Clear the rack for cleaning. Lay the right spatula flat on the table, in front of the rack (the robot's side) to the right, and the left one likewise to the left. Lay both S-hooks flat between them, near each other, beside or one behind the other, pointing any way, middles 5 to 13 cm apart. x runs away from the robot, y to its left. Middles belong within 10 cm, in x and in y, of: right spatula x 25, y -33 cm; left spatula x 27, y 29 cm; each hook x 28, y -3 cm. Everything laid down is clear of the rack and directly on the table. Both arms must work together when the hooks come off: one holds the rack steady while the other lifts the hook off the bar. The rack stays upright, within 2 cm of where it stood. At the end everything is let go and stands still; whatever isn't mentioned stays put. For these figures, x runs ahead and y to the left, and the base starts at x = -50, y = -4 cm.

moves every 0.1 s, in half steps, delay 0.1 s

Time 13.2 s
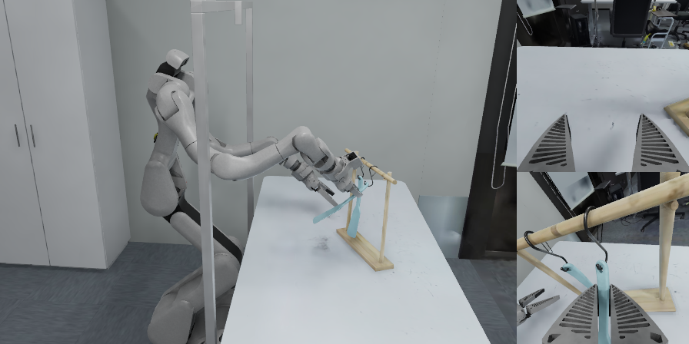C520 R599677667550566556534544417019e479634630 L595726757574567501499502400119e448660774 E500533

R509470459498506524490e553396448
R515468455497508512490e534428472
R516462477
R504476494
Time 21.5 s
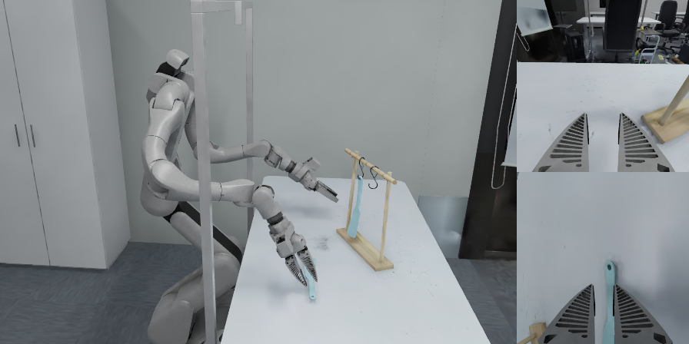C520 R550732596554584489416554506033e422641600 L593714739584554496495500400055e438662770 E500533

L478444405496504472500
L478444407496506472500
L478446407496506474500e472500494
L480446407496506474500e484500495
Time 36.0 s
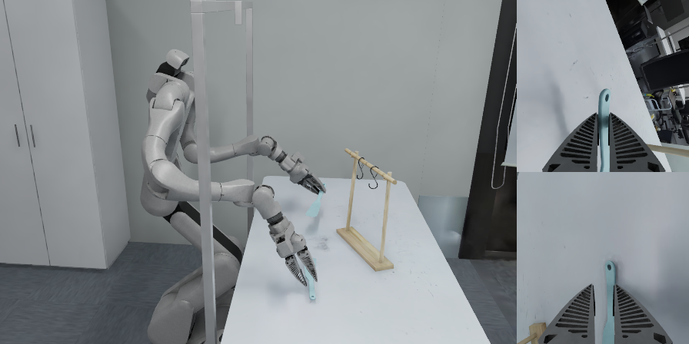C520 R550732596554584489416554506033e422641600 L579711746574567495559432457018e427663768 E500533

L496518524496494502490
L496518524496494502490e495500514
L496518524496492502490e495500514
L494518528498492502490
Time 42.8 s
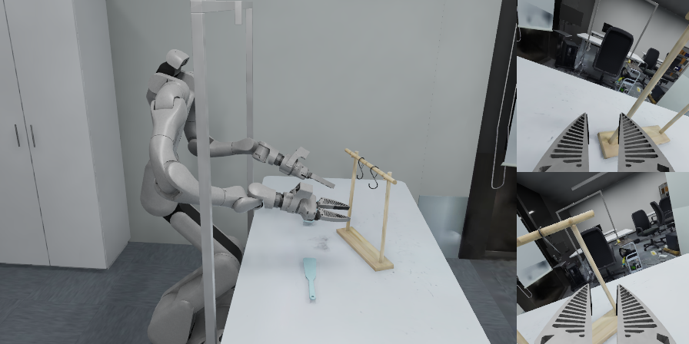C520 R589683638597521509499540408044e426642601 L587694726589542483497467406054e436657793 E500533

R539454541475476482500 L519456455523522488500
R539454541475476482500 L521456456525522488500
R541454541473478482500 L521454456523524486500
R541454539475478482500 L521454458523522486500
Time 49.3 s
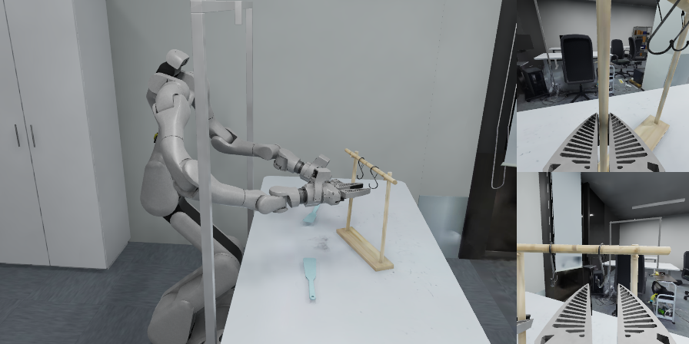C520 R607666656593505536536502407044e442642605 L607695702588535466464500407016e465649790 E500533

R545492517
R529494516
R531498514
R525496512
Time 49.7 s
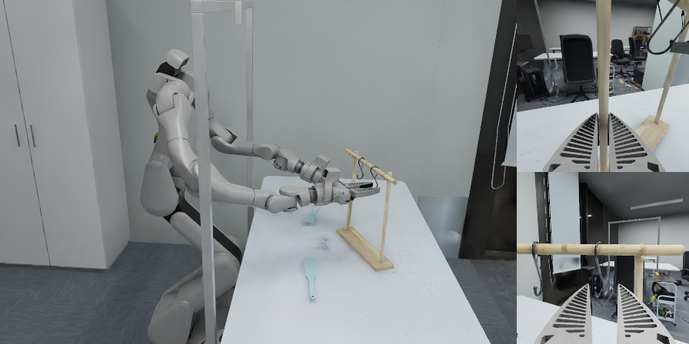C520 R616666658594504535534503406044e449644611 L607695702588535466464500407016e465649790 E500533

R515494511
R507498508498498500460
R502500506498498500460
R500500504498500500477
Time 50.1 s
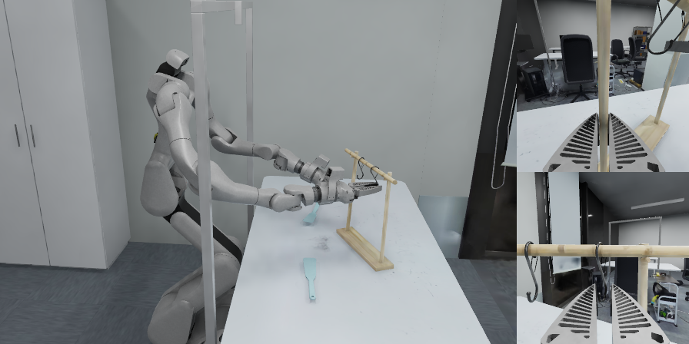C520 R619665660594504535535502406015e452645613 L607695702588535466464500407016e465649790 E500533

R500500502500500500495
R498500502500500500495
R498500502500500500495
R500498502
R500494502
R500486500
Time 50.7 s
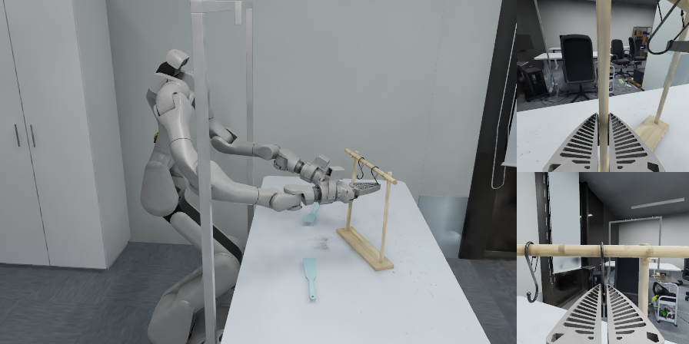C520 R619665660594504535535502406006e452645613 L607695702588535466464500407016e465649790 E500533

R500480498
R496474494
R491466493
R483468489
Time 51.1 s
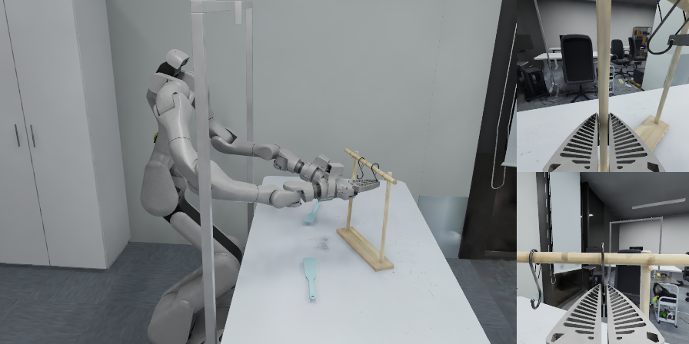C520 R618660660593504535535502406005e451643610 L607695702588535466464500407016e465649790 E500533

R475470488e474492476
R471474488e472492476
R469486492
R482492493
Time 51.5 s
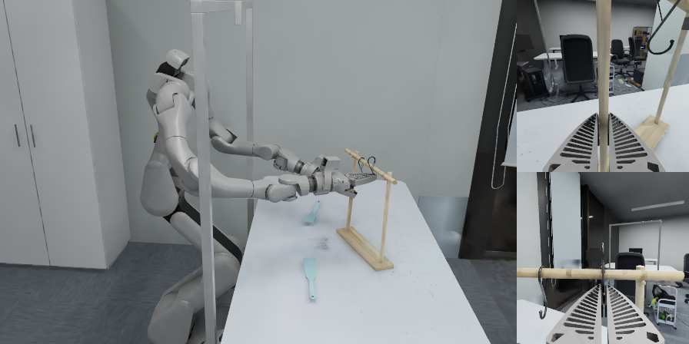C520 R613655659594504535535502406005e447641606 L607695702588535466464500407016e465649790 E500533

R494496494
hold
R500500496
hold
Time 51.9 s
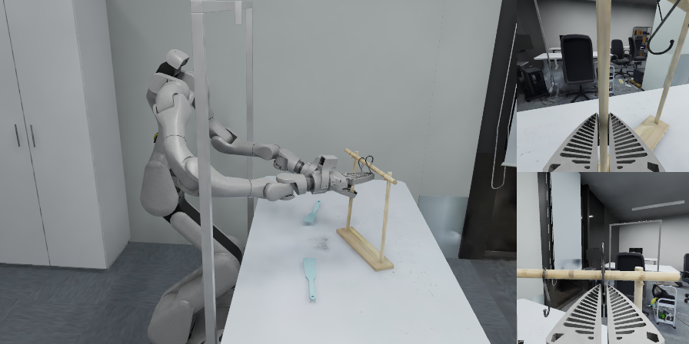C520 R612654658593504535535502406005e445640604 L607695702588535466464500407016e465649790 E500533

hold
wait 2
R484504495502500506495
R467510490507500512495
R452530497511502519495
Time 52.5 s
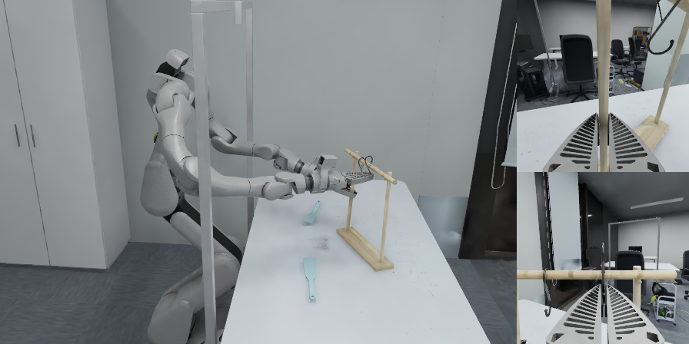C520 R610654657593506535535505406005e444639602 L607695702588535466464500407016e465649790 E500533

R442548506516502527495
R458536509509500519495
R471540518507500520495
R474552530514502525495
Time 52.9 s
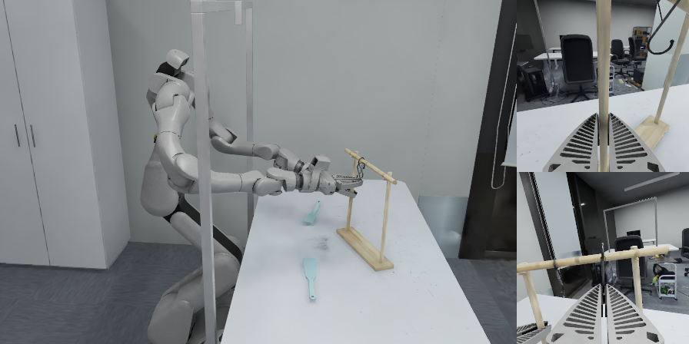C520 R600663659592518535531520407005e438636597 L607695702588535466464500407016e465649790 E500533

R478542528511502519495
R478542530511502521495
R474552536516502527495
R480538531513500519495
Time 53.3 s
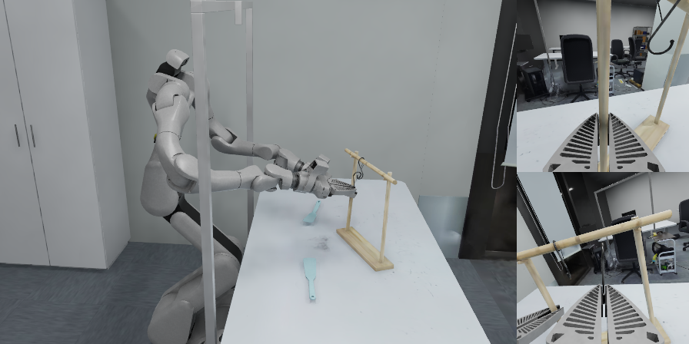C520 R594674665588531535524535409005e438637598 L607695702588535466464500407016e465649790 E500533

R482534529513500519495e501514514
R476546534516502525495
R474548534511500521495
R476544532511500519495
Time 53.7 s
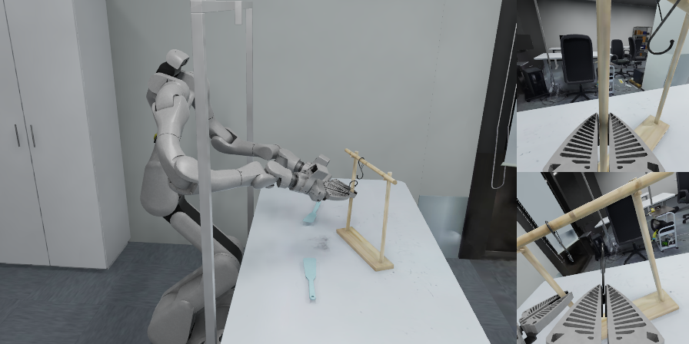C520 R591681669584540537518545413005e438638600 L607695702588535466464500407016e465649790 E500533

R474550536516502525495
R480538529513502519495
R482538527511502519495
R476552532516502527495
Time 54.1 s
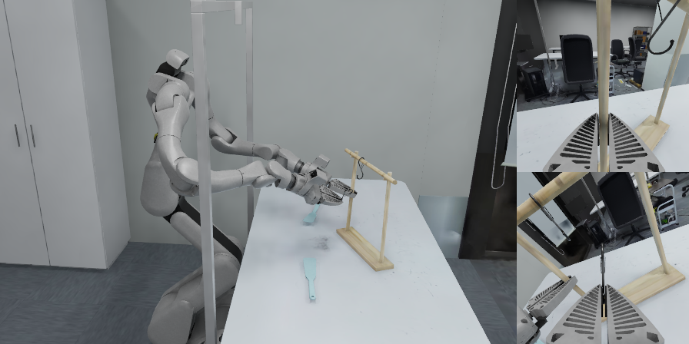C520 R585691676578548541509556417005e440640602 L607695702588535466464500407016e465649790 E500533

R484538527511502519495
R484538527511502519495
R474552536516502525495
R482540527511500519495
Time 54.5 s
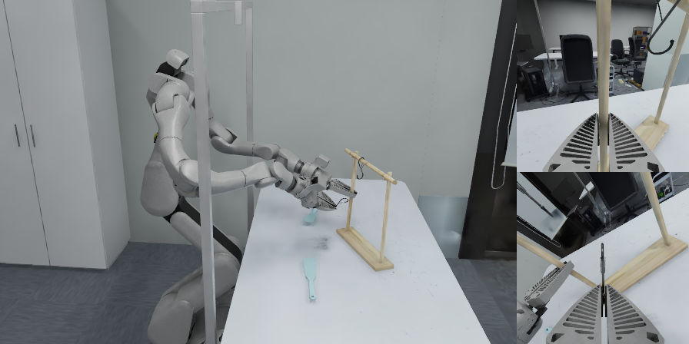C520 R580700682569557545497564423005e442642605 L607695702588535466464500407016e465649790 E500533

R482540527511500521495
R478550534516502525495e514520531
R482540529513502519495e510520529
R478544530513502521495
